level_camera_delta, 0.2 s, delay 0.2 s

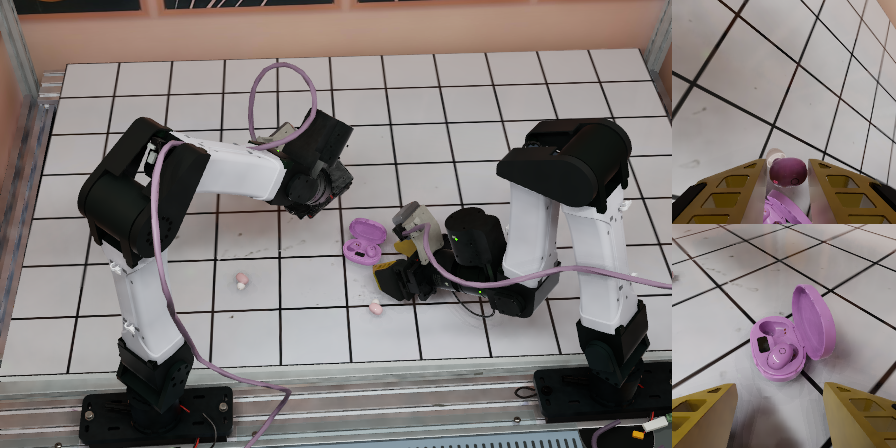R 86 1097 925, -73 42 54, 60 0 80, 54. L -18 1019 1005, 16 71 68, 75 -54 39, 20. Camera 1124, 0 74 67, 100 0 0

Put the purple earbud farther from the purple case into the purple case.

R500500500500500500499 L531520450473509471494
